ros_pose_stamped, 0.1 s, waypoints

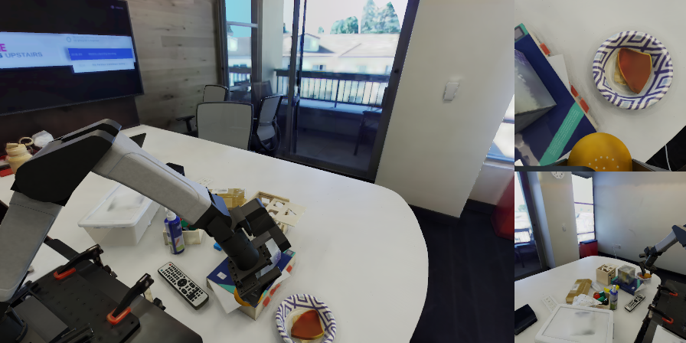R 338 -310 129, 32 -29 -90, -66 -75 1, 68. Camera -14 -529 654, 79 43 -44, 48 -88 0
pose: {position: {x: 0.3385, y: -0.3098, z: 0.1295}, orientation: {x: 0.914, y: -0.341, z: 0.205, w: 0.081}}
gripper: {position: 0.0685}

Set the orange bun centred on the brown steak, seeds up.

pose: {position: {x: 0.3472, y: -0.3525, z: 0.1202}, orientation: {x: 0.913, y: -0.331, z: 0.225, w: 0.080}}
gripper: {position: 0.0627}
